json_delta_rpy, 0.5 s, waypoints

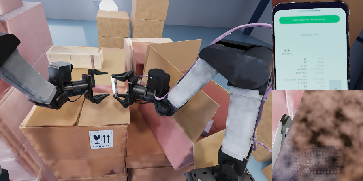R 347 13 153, 52 84 -12, -15 -4 -99, 88. L 385 52 137, 43 -88 -20, 48 3 88, 89. Camera -117 33 520, 75 -18 -64, -16 -98 8

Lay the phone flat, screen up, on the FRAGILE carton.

{"right": {"position": {"x": 0.1, "y": 0.0, "z": 0.3}, "grip": 0.54}, "left": {"position": {"x": 10.4, "y": -13.1, "z": -4.5}, "rotation": {"roll": 0.4, "pitch": 0.6, "yaw": 1.2}, "grip": 1.00}}
